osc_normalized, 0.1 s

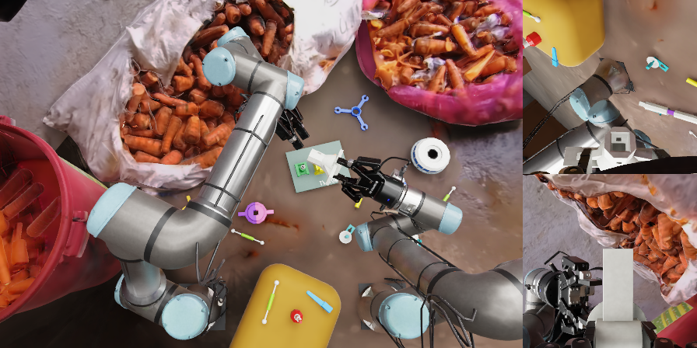R 384 -112 326, 45 89 -3, -58 26 -77, 41. L 454 -16 345, -70 -58 -41, 68 -35 -64, 55. Camera 139 92 1265, 24 0 -97, 0 -100 0

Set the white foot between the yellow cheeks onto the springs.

[0.000, 0.000, 0.000, 0.000, 0.000, 0.000, 0.97, -0.046, -0.041, -0.024, -0.003, -0.004, -0.004, -0.24]
